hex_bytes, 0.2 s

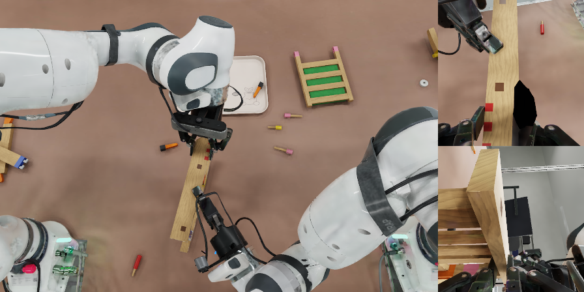R -72 851 191, -53 -2 85, 3 -100 -1, 13. L -66 849 297, -14 87 -48, -97 -2 23, 44. Camera 1034, -2 94 35, 100 2 0

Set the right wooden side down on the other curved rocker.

800800800800800800FF2800800800800800800F46
